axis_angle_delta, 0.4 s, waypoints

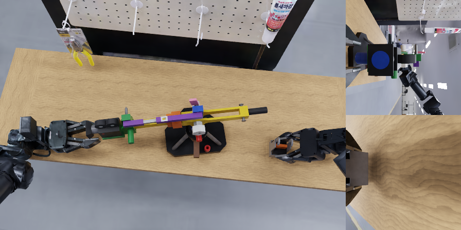R 451 -297 158, 0 70 -71, -100 1 0, 46. L 415 243 231, 18 -98 5, -98 -18 -1, 33. Camera 136 -7 1164, 36 4 -93, 11 -99 0

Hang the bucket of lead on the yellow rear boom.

right position: -0.1 0.1 2.7; rotation: 0.68 -0.24 0.69 0.3; gripper: 0.2
left position: 0.0 0.0 0.0; gripper: 3.3
